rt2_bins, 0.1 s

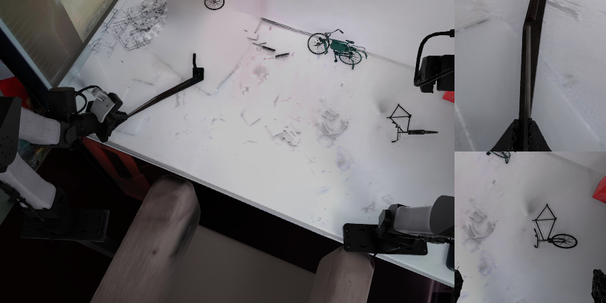R 275 -441 312, 47 1 -88, 3 -100 0, 94. L 309 300 17, 53 -61 -59, -74 -67 2, 8. Camera -191 -27 973, 39 3 -92, 5 -100 -1

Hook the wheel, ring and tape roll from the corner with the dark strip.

0 128 128 128 128 128 128 0 134 119 144 121 142 136 255
